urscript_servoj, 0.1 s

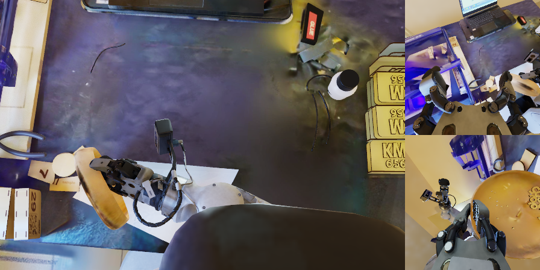R joints -67 -77 22 -102 41 14 -1, 265 244 172, 30 95 -11, -39 2 -92, 5. L joints 104 -52 -145 -122 11 -32 -77, 358 440 311, 77 -32 -56, -40 -92 -2, 120. Camera 176 38 991, 19 2 -98, 8 -100 0
servoj([-1.1729, -1.3508, 0.3921, -1.7850, 0.7073, 0.2458, -0.0224]) # right
rq_move(245) # right
servoj([1.8094, -0.9070, -2.5322, -2.1227, 0.1866, -0.5543, -1.3493]) # left
rq_move(0) # left

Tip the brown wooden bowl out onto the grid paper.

servoj([-1.1911, -1.3756, 0.3930, -1.7527, 0.7150, 0.2015, -0.0090]) # right
rq_move(255) # right
